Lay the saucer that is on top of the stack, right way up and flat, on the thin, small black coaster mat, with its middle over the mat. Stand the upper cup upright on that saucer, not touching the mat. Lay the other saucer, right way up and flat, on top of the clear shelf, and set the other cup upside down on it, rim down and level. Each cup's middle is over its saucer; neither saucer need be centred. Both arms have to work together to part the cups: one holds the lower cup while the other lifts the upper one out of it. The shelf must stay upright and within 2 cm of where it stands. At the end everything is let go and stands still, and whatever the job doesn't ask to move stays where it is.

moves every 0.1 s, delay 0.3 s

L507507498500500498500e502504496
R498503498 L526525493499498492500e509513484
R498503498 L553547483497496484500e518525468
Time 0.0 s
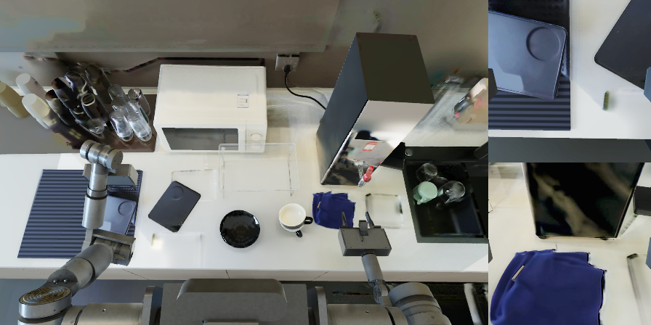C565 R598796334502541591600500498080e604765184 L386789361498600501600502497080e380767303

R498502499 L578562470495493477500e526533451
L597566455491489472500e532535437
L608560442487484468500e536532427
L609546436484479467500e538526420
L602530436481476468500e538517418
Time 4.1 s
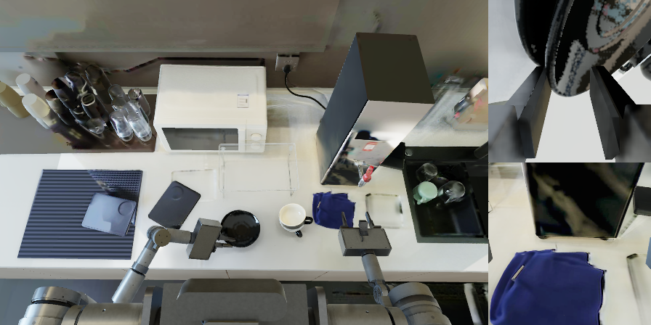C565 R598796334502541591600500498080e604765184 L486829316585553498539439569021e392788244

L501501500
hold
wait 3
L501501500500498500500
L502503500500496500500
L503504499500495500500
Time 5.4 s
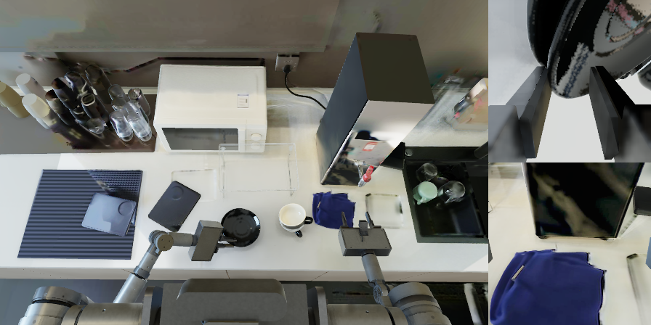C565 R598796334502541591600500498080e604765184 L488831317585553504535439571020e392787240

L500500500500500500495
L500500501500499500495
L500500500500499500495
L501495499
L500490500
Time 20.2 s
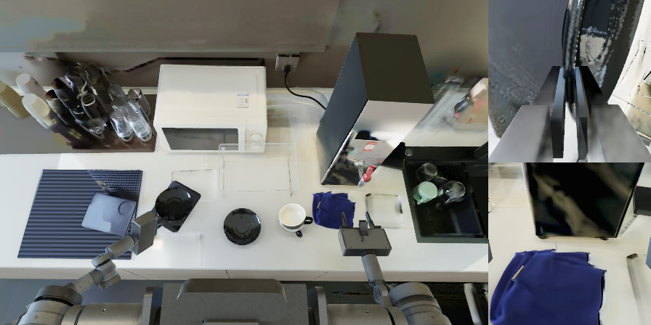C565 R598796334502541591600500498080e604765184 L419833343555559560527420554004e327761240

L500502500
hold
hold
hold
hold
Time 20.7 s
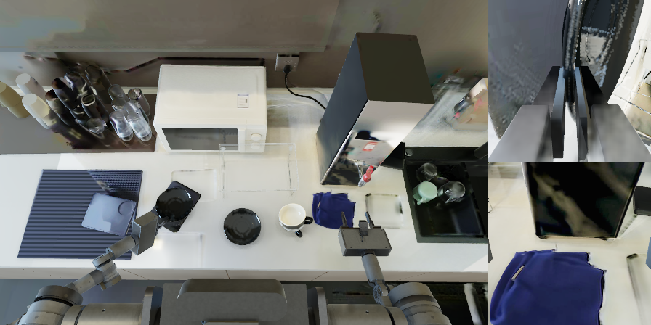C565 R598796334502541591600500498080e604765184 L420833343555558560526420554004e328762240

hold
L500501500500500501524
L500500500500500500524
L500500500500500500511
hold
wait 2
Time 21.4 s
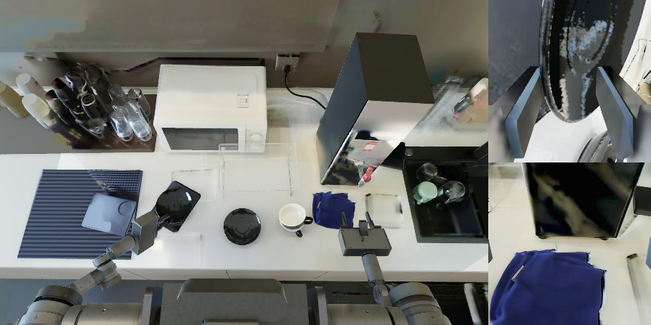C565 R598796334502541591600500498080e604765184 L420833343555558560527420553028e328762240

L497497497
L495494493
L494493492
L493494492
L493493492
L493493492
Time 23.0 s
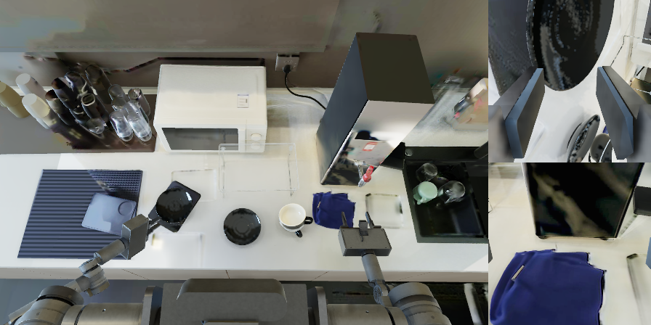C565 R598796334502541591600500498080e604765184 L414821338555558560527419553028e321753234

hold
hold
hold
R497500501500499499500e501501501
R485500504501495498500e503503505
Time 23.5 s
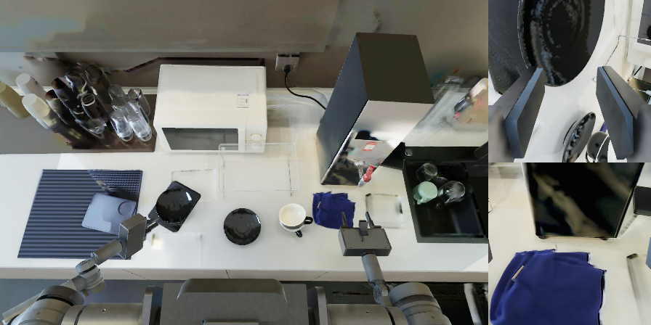C565 R598796334502541591600500498080e604766184 L413818337555558561527419553028e318750236

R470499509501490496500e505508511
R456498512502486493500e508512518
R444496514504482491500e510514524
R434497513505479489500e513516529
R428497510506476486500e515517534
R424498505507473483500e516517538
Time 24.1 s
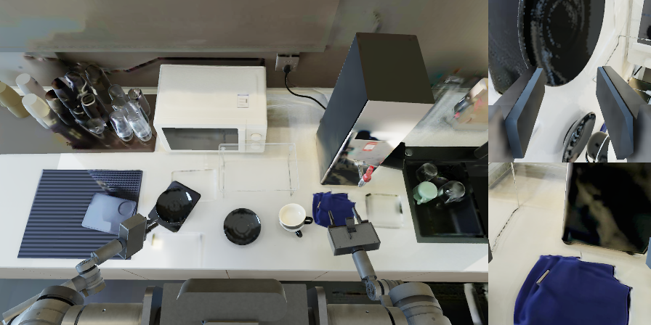C565 R583796338490539591599491514080e607769189 L413818337555558561527419553028e318750236

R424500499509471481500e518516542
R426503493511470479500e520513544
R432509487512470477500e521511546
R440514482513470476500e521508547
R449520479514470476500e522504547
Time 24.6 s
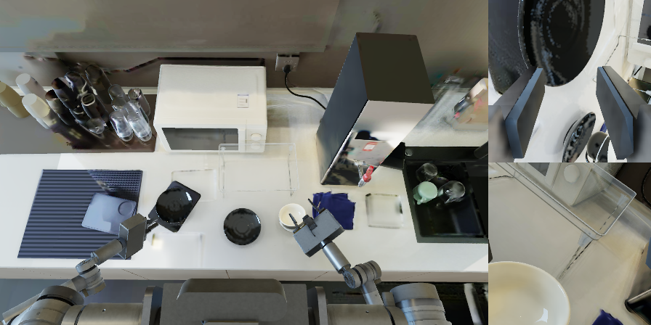C565 R544796340459537583573458554080e615776207 L413818337555558561527419553028e318750236

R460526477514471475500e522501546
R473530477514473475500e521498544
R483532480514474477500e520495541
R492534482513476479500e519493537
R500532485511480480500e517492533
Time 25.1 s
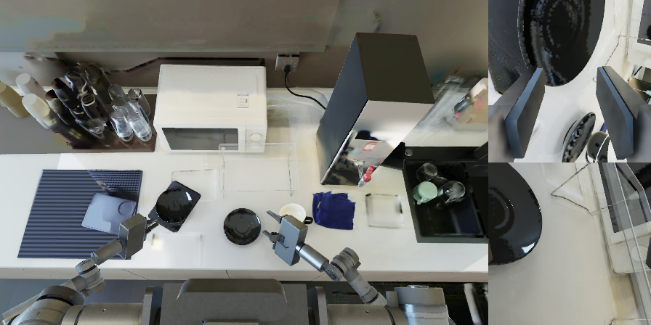C565 R516807330437545564510424564080e626779229 L413818337555558561527419553028e318750236

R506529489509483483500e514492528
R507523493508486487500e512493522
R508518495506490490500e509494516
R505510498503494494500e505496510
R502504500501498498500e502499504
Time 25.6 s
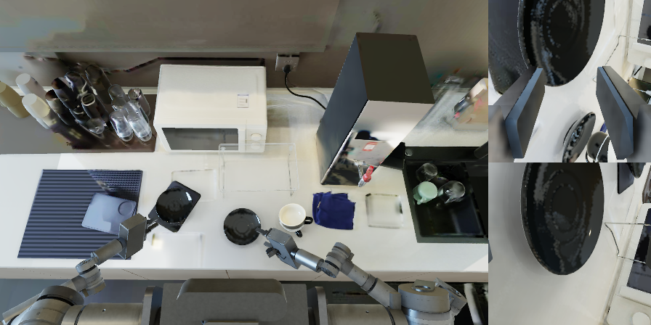C565 R513823320434558548459419542080e634776245 L413818337555558561527419553028e318750236

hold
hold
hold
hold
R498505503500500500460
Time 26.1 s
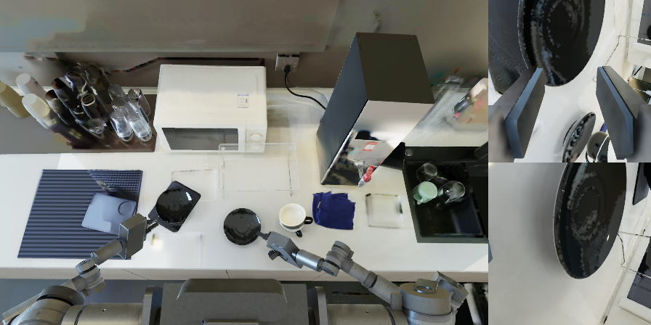C565 R515827319435561546450421535080e637775249 L413818337555558561527419553028e318750236

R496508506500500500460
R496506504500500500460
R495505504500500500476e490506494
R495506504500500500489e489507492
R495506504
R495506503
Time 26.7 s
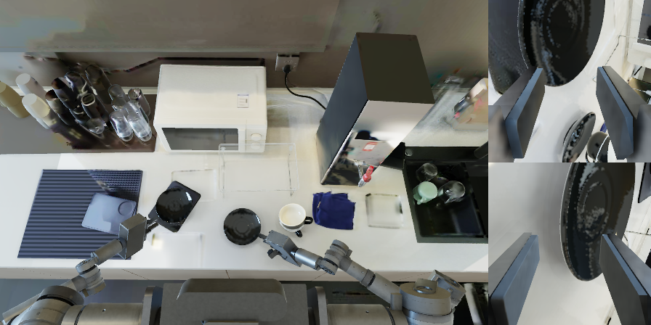C565 R514830321436562546450421535028e635775250 L413818337555558561527419553028e318750236

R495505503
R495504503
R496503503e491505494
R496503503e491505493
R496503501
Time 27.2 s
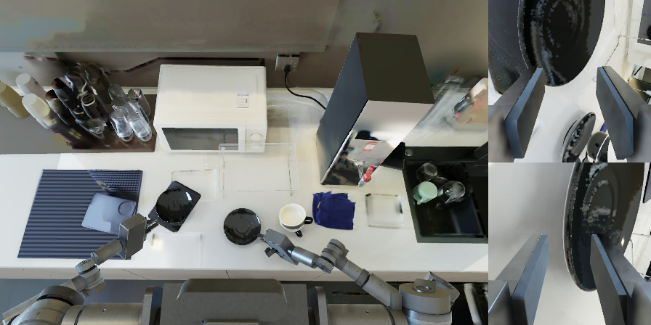C565 R512833323436562546450421536021e631777249 L413818337555558561527419553028e318750236

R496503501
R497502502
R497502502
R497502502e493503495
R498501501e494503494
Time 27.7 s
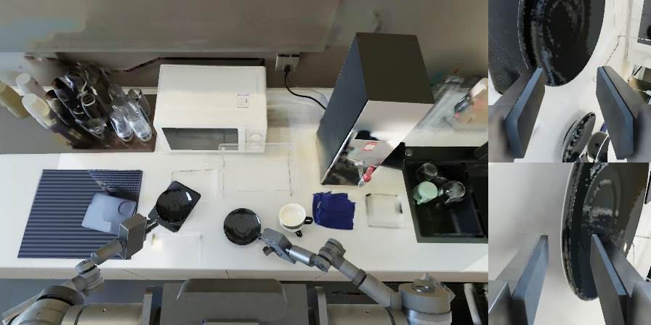C565 R510835325436562546450421536021e628779248 L413818337555558561527419553028e318750236

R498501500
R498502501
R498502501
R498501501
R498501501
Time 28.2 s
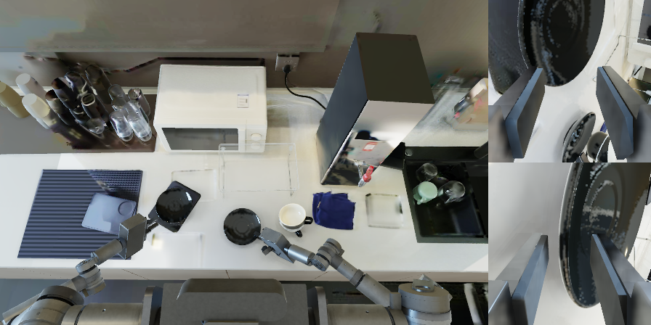C565 R509836325436561546450421535021e626780248 L413818337555558561527419553028e318750236

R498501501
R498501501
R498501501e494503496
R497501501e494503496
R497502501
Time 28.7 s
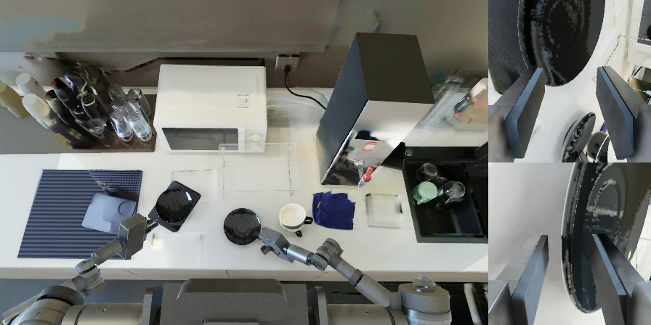C565 R509836326436562546450421536021e626780248 L413818337555558561527419553028e318750236

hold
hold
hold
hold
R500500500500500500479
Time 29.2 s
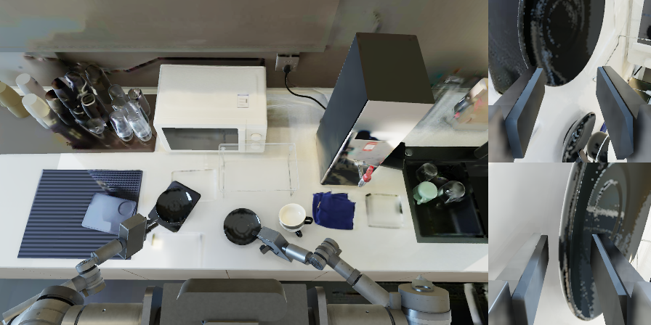C565 R508837326436562546450421535021e624781247 L413818337555558561527419553028e318750236

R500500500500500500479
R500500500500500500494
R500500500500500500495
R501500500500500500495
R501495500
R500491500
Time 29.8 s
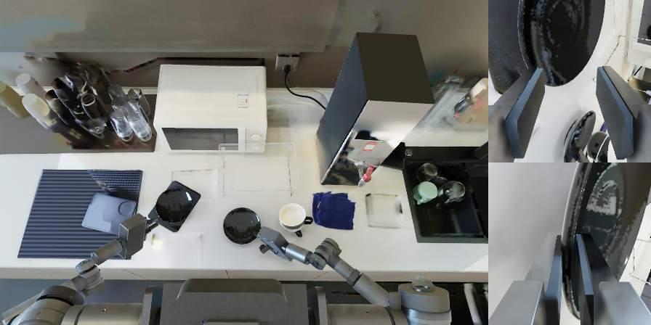C565 R507836327435561546450421534006e624781247 L413818337555558561527419553028e318750236

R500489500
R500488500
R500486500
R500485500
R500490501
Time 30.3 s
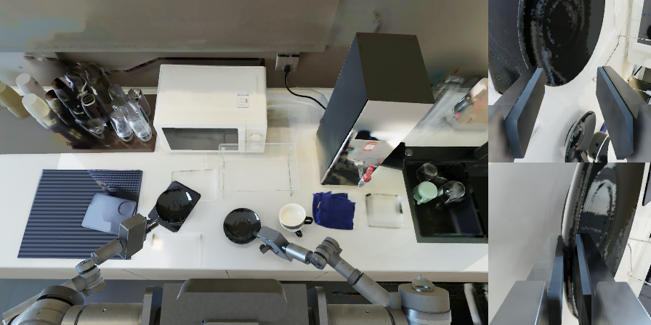C565 R507834326436562545449421535005e624781247 L413818337555558561527419553028e318750236

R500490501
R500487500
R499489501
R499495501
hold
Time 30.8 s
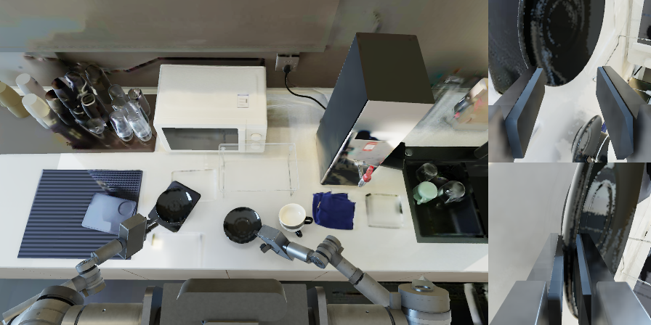C565 R508829326436562545449422536005e624781247 L413818337555558561527419553028e318750236

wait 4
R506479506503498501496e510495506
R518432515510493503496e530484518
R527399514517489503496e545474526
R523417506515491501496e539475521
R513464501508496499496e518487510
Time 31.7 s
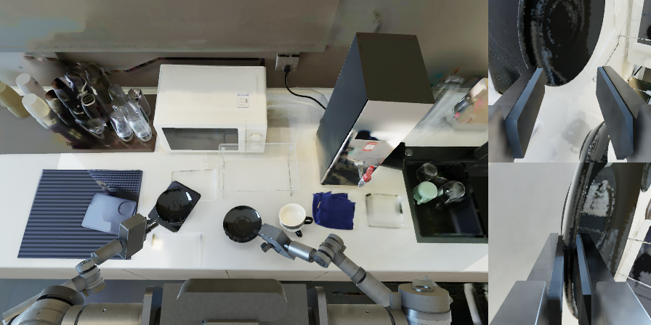C565 R509819327433559545450420532005e627779248 L413818337555558561527419553028e318750236

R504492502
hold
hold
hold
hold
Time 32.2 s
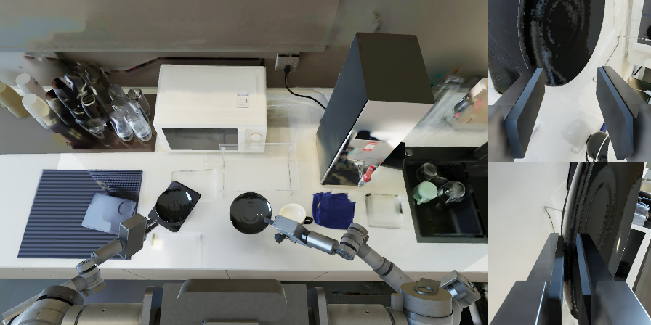C565 R516793329428551547448416513005e639772255 L413818337555558561527419553028e318750236

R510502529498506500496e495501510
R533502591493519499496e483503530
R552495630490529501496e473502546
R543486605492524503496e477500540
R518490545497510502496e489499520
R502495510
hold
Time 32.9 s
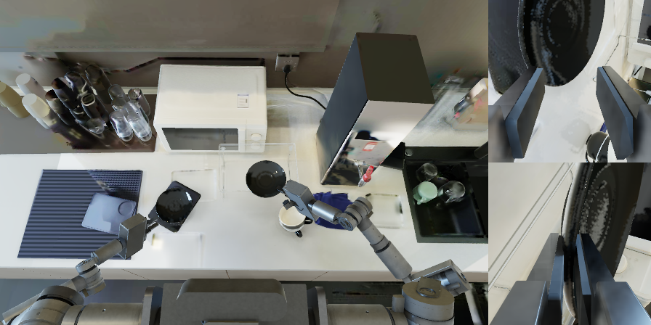C565 R532794364443557559456418536005e634773266 L413818337555558561527419553028e318750236

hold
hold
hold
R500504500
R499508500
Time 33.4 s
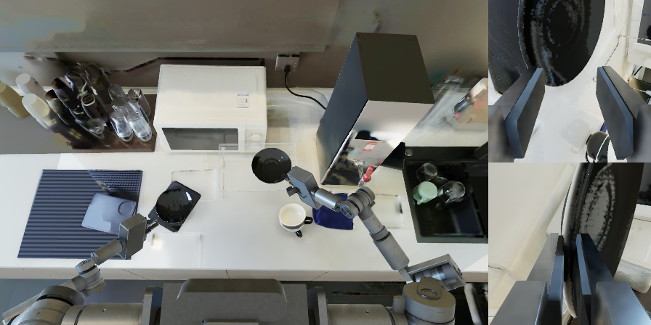C565 R535792371446557562458418539005e631772270 L413818337555558561527419553028e318750236

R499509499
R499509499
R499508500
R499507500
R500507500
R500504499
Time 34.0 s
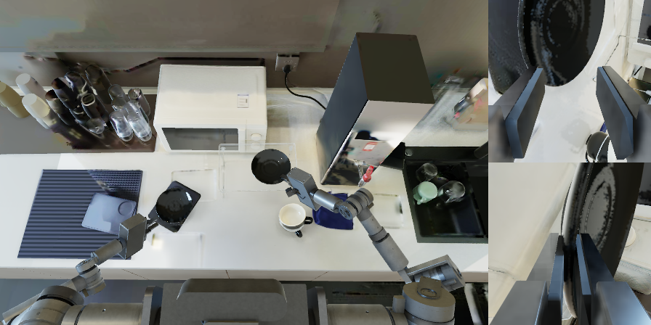C565 R535795371446557562459418540005e631773269 L413818337555558561527419553028e318750236

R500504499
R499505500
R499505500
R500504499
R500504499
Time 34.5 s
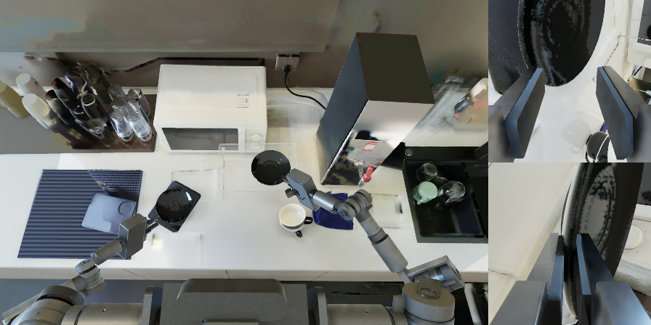C565 R534798371445557562459418539005e631773268 L413818337555558561527419553028e318750236

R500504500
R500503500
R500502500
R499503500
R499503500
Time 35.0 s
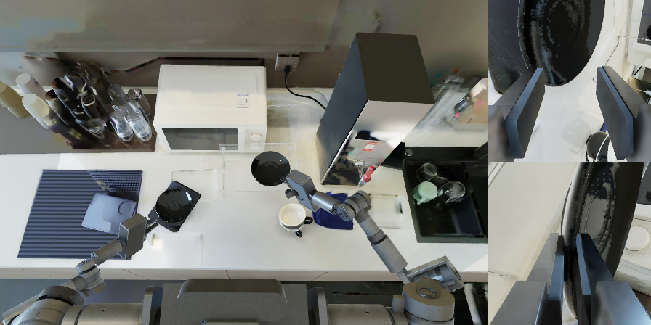C565 R535800371446557562459418540005e631774268 L413818337555558561527419553028e318750236

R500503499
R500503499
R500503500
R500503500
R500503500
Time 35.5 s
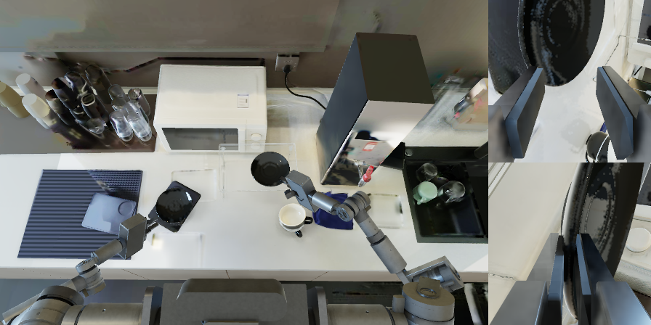C565 R534801371446557562459418540005e630774267 L413818337555558561527419553028e318750236

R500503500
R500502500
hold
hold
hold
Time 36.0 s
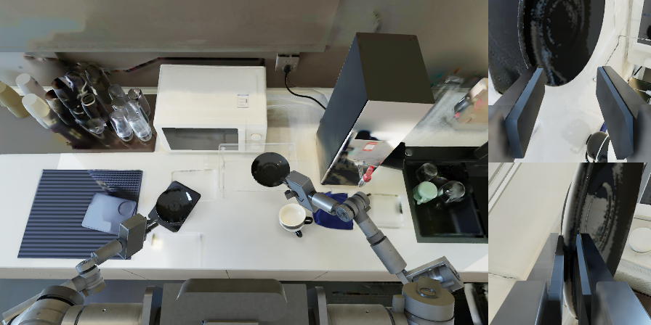C565 R535803371446557562459418540005e630774267 L413818337555558561527419553028e318750236

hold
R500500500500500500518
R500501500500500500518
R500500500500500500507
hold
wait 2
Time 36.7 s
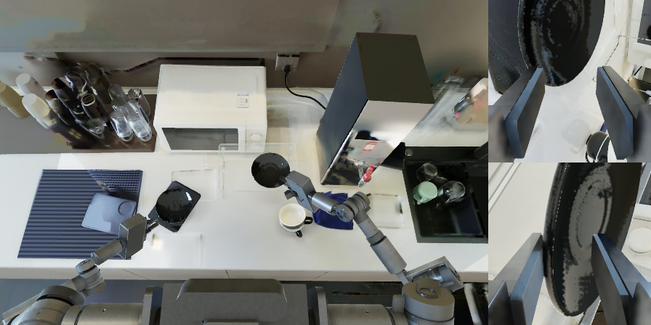C565 R534803372446557562459418539022e631774267 L413818337555558561527419553028e318750236

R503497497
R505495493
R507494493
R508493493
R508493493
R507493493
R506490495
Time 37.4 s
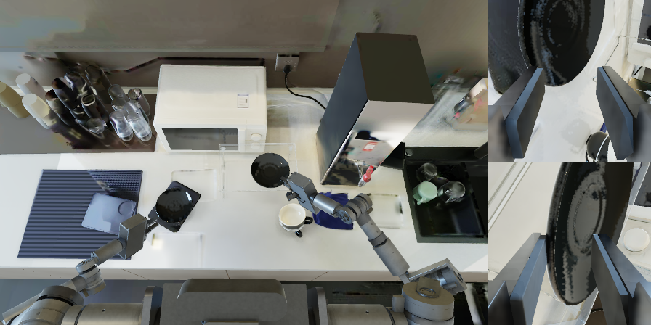C565 R536800369445556562459417539022e632773265 L413818337555558561527419553028e318750236

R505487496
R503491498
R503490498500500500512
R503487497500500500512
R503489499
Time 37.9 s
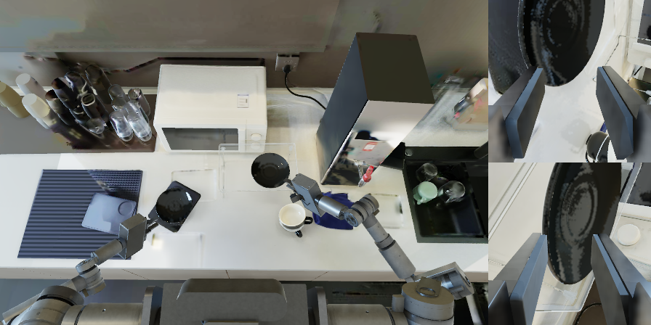C565 R538796366445557562459418539022e635772264 L413818337555558561527419553028e318750236

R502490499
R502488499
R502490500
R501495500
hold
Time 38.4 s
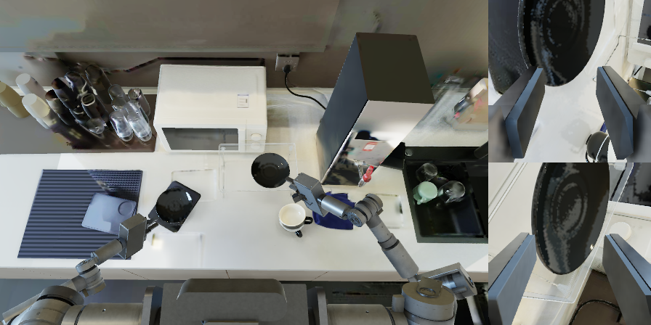C565 R539791364445557561459418539034e637771264 L413818337555558561527419553028e318750236

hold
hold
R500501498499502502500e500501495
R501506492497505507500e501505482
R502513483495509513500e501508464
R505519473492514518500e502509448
